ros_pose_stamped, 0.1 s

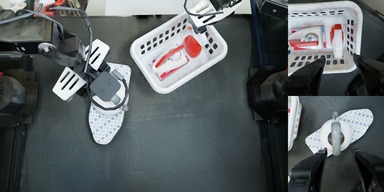R 10 -114 216, 17 21 -96, 77 -63 0, 40. L -169 180 189, -12 -7 -99, -52 86 0, 51. Camera 146 5 773, -19 0 -98, 1 100 -1
right_pose: {position: {x: 0.0097, y: -0.1143, z: 0.2164}, orientation: {x: -0.895, y: -0.425, z: -0.124, w: 0.059}}
right_gripper: {position: 0.0403}
left_pose: {position: {x: -0.1686, y: 0.1801, z: 0.1891}, orientation: {x: 0.268, y: -0.961, z: 0.018, w: 0.067}}
left_gripper: {position: 0.0513}

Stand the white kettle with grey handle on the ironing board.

right_pose: {position: {x: 0.0100, y: -0.1142, z: 0.2171}, orientation: {x: -0.895, y: -0.425, z: -0.124, w: 0.059}}
right_gripper: {position: 0.0418}
left_pose: {position: {x: -0.1686, y: 0.1801, z: 0.1891}, orientation: {x: 0.267, y: -0.961, z: 0.018, w: 0.066}}
left_gripper: {position: 0.0530}
